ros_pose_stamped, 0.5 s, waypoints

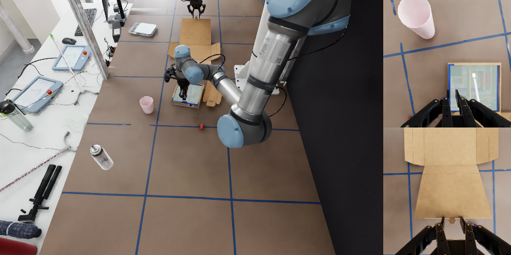R 396 -568 117, 0 -1 -100, 100 -1 0, 45. L 447 233 70, 0 0 -100, -19 -98 0, 20. Camera 372 1111 1020, 2 -57 -82, -100 -3 -1
right_pose: {position: {x: 0.3955, y: -0.5683, z: 0.1168}, orientation: {x: 0.711, y: 0.703, z: -0.002, w: 0.003}}
right_gripper: {position: 0.0447}
left_pose: {position: {x: 0.4468, y: 0.2328, z: 0.0698}, orientation: {x: 0.995, y: -0.095, z: 0.000, w: 0.002}}
left_gripper: {position: 0.0200}

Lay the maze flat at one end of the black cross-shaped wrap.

right_pose: {position: {x: 0.3956, y: -0.5681, z: 0.1405}, orientation: {x: 0.712, y: 0.702, z: -0.002, w: 0.003}}
right_gripper: {position: 0.0450}
left_gripper: {position: 0.0196}
